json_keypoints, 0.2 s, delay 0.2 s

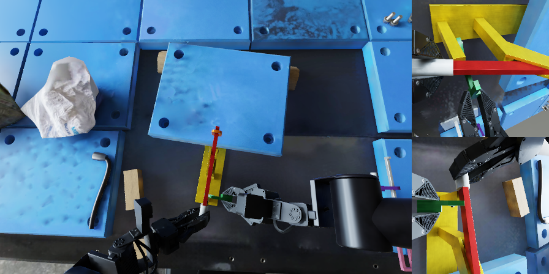R 136 -25 108, 9 60 -79, 99 -14 0, 18. L 83 47 78, 37 -74 -56, -31 -67 68, 24. Camera 161 19 764, 24 4 -97, 4 -100 -4
{"right": {"points": [125.3, -97.6, 203.1, 116.8, -22.7, 107.8, 154.5, -28.0, 107.9]}, "left": {"points": [38.7, 135.8, 145.1, 76.5, 32.5, 92.5, 90.1, 62.0, 62.7]}}

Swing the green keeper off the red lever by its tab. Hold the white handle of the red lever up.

{"right": {"points": [122.3, -121.2, 182.2, 124.2, -36.1, 97.0, 144.0, -38.9, 97.0]}, "left": {"points": [38.7, 135.8, 145.1, 80.2, 40.6, 84.3, 86.4, 54.0, 70.8]}}
